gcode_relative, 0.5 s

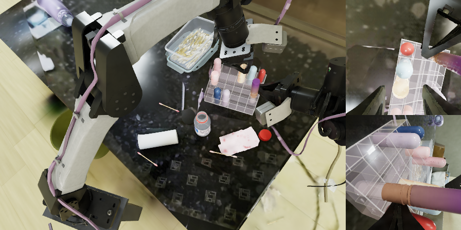R 395 -63 67, 39 83 -39, 19 34 92, 0. L 428 -13 121, 5 -36 -93, -100 -7 -2, 38. Camera 52 -1 554, 39 26 -88, 28 -95 -15

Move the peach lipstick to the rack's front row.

T2 G91 G1 X-0.4 Y-0.2 Z-13.5 A-0.1 B0.6 C-0.1 S38.4
